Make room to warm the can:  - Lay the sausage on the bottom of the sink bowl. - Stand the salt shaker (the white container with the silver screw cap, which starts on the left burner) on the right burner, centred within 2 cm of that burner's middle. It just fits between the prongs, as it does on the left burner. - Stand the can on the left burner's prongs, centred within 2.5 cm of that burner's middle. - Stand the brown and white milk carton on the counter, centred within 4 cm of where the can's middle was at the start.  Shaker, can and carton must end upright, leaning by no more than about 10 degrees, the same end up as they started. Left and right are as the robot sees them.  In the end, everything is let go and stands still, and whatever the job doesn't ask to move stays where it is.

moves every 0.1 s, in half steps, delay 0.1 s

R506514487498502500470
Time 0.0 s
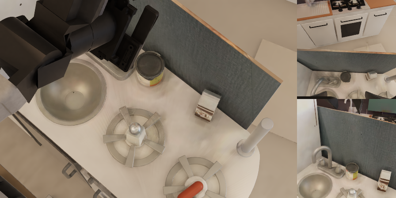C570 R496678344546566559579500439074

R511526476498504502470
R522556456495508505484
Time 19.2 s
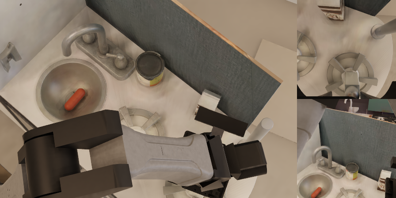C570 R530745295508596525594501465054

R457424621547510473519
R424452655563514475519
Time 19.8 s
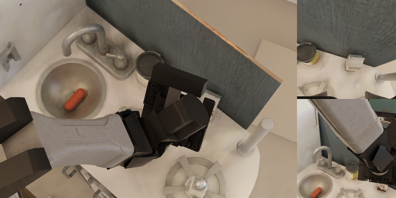C570 R518736331537567564590490458074

R414518646521518517500
R448512641512520512500
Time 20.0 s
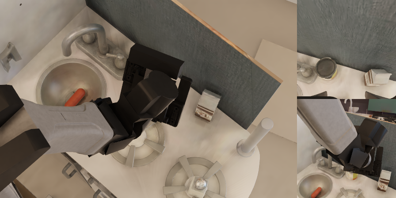C570 R508738345533563570591497459074

R477528594503524510500
R508532566502526502500
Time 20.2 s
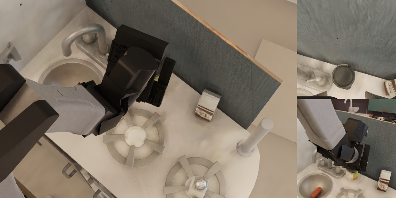C570 R502742354531565569591501458074

R523526535500524500500
R521524521498518500500
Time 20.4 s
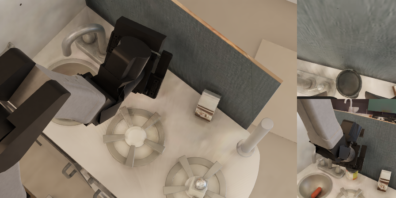C570 R502747356534567566589502454074

R523500521503512495500
R522484525505508493500
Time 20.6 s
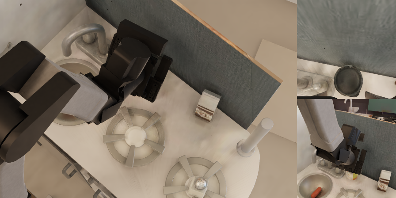C570 R503750355535568565587502451074

R520478525505506493500
R518478524505506495500
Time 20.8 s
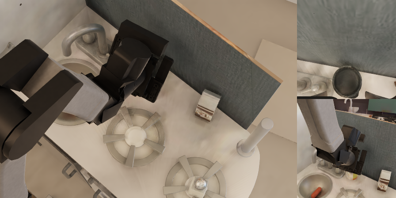C570 R503750355535568564587502451074

R516478524505504495500
R516480524505504495500
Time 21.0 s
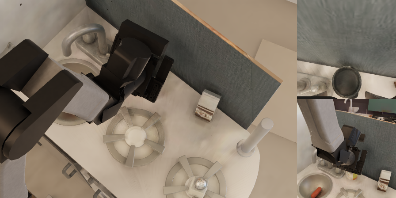C570 R504749356536567565587502450074

R513484518503504495500
R505490509
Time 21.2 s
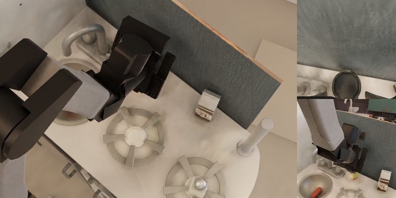C570 R505747358538566565586501449074

R503496504
hold
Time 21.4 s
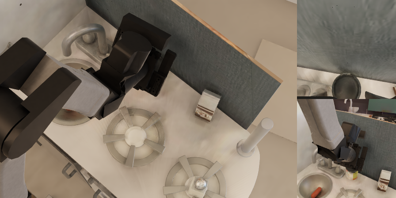C570 R505747358538566565586501449074

hold
hold
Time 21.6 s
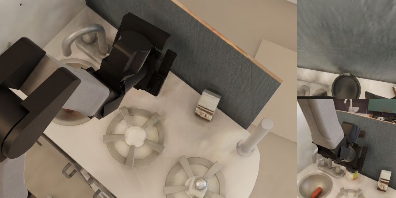C570 R505747358539565565586501448074

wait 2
R503510504
R505522509
R508540515
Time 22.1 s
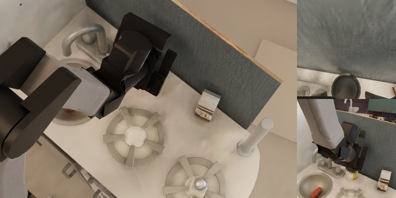C570 R506748359539565565586500448074

R509556517
R506548513
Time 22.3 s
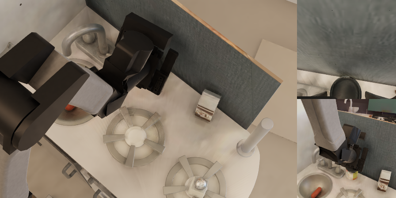C570 R507752361539565565586500449074

R505536509
R503516506
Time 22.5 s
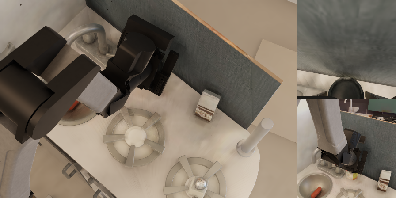C570 R507756361538566564586501449074

R505504505
hold
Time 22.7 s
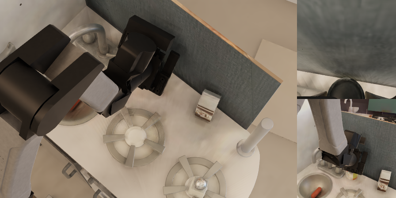C570 R507756362538566565586501449074

hold
R500504500
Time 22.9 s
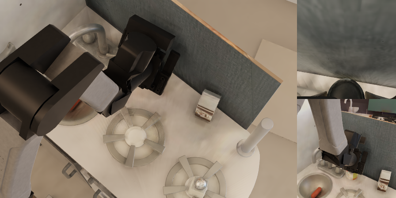C570 R507756362538566565586501449074

R500504500
R500504500
R498504498
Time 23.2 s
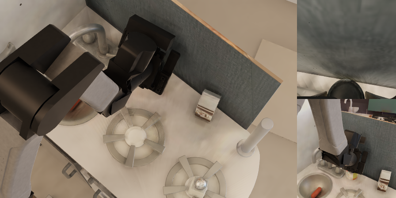C570 R507756362538566565586501449074

hold
hold
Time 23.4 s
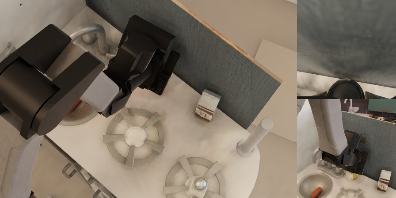C570 R507756362539565565586501449074

hold
hold
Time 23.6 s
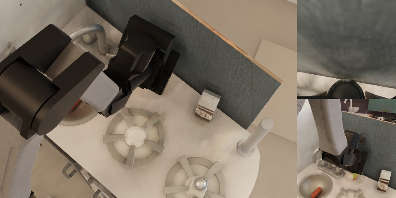C570 R507756362539565565586501449074

R500502498500500500480
R498502498500500500480
R498502498500500500492
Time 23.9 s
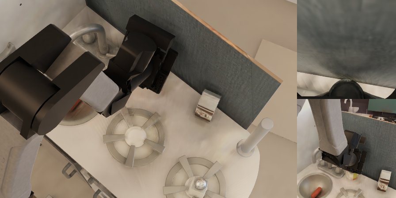C570 R508756362539565565586500449061

R498502498500500500493
R498502498500500500493
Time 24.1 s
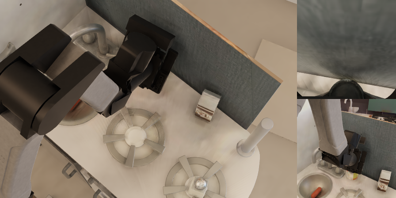C570 R508756362539565565586500449061

R497504496498500500493
R502496488498502500490
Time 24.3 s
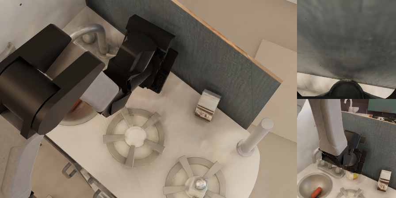C570 R508756362539565565586500449061

R507488481
R518470483502504500504
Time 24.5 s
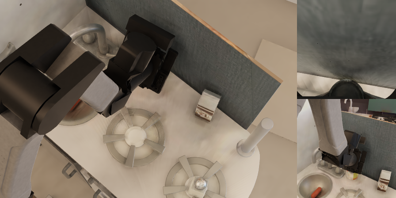C570 R508756362539565565586500448060

R527454488504504497500
R514440458502508498500
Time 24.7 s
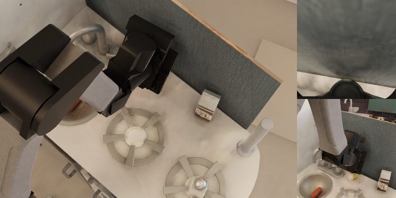C570 R507756361538567564585501448060

R504430429500514500500
R489422395502524498500
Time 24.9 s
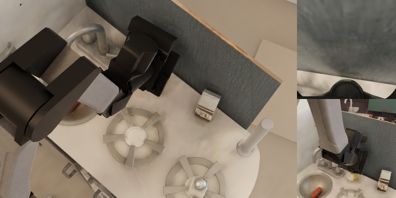C570 R507751357539568562584501446060

R481426373502532498500
R476448360502540498500
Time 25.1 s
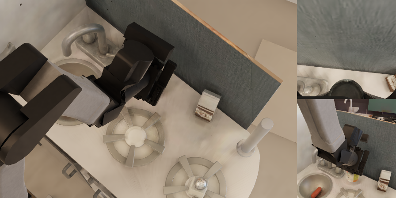C570 R504746347543568560581501441060

R475464358504544497500
R476492380504536497500
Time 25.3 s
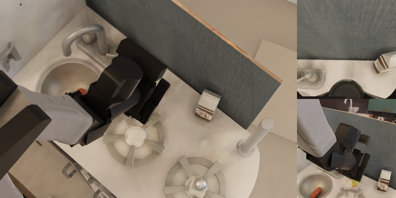C570 R502742336550567555574501433060

R477512400504528497500
R489534439502518498500
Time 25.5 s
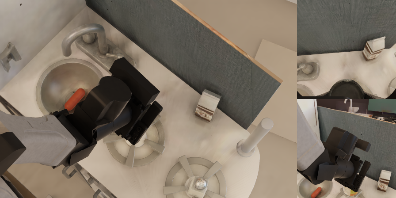C570 R500743328554566552569501427060

R497548464500514500500
R503546481498508502500
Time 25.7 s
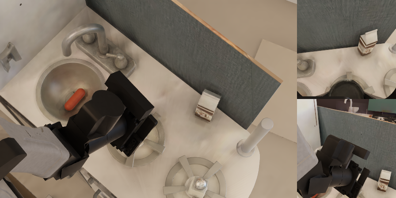C570 R500745327558563552567501425060

R497542478495506505500
R497522480497506505500
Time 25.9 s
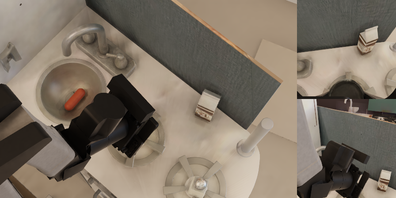C570 R500749326557565551566501425061

R500508484
R502502486
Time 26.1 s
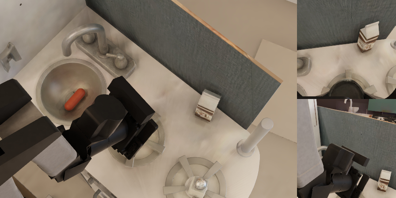C570 R500750326557565550566501425061

R502502486
R502502486
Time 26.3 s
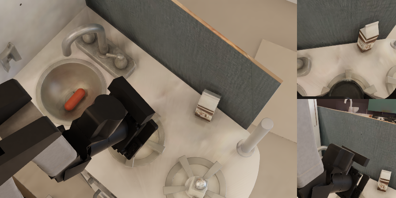C570 R500750326557565550566501425061

R502502486
R500502488
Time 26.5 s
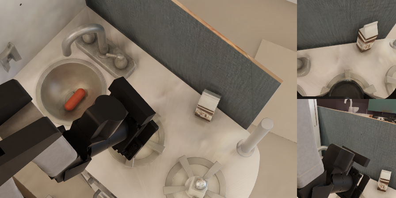C570 R500750325557565549565501424061

R497502492
R497500496
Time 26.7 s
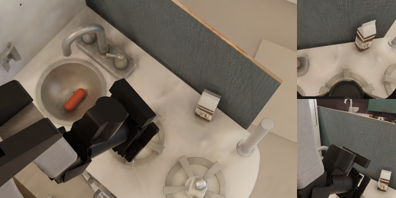C570 R500750324557566549564501423061

hold
hold
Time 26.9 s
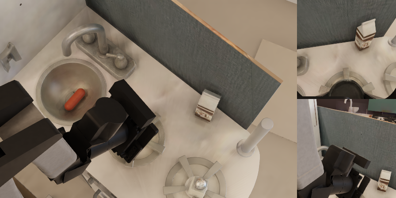C570 R500750324557566549564501423061

hold
R502494502502500498514
R502490502501500496514
R504486501503500495509
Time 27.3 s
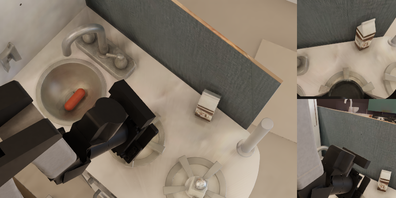C570 R500750324558566549564501423075

R505480503503500495500
R498476500
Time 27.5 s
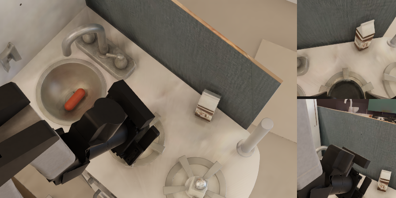C570 R500749324558565549564501423073

R491470495
R490456489503496495500
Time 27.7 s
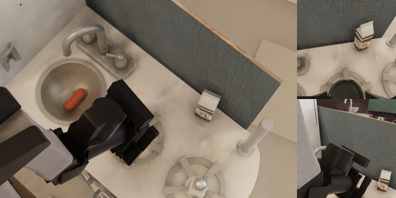C570 R499747323558565549564501423073

R494446487505492495500
R541412502512476484488
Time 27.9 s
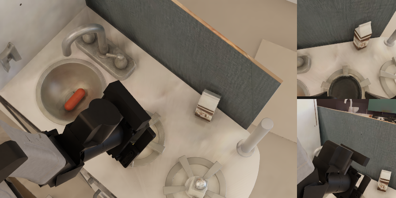C570 R498744320559566547562501422073

R584386520517458475488
R618392545520436471500
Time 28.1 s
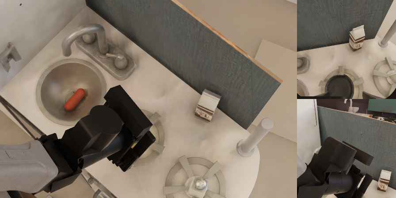C570 R502739317558565549564502423058

R633400567524416468500
R626434577519420475500
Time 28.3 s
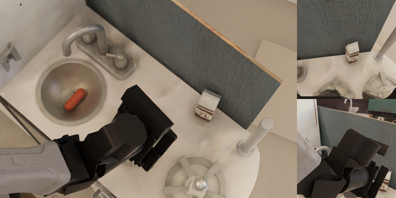C570 R516730320556557560573501432062

R615458580515432482500
R594476589512450486500
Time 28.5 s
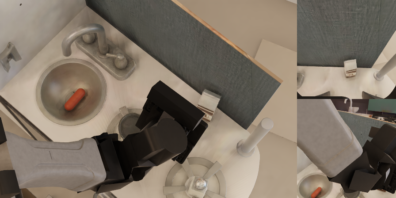C570 R523729323549555568581501441062

R580492591509464491500
R553520569505478495500
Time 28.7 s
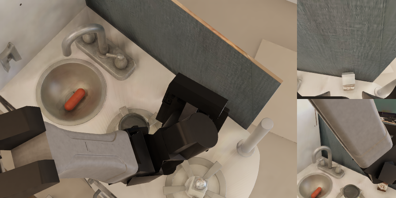C570 R533728329543551575587501450061

R532542550502484500500
R512538539502488500500
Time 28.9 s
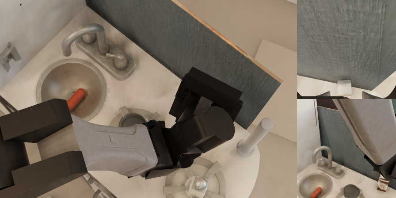C570 R536732332540552575588502452061

R512522539503488495500
R511500537505488491500
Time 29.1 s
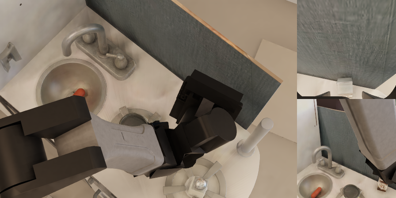C570 R536736333539553575588503452061

R511494533503490493500
R510492529503490493500
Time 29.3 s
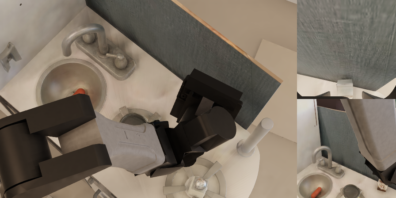C570 R536736333539552576588502453061

R510490529503490493500
R508492527503490493500
R508492527503490493500
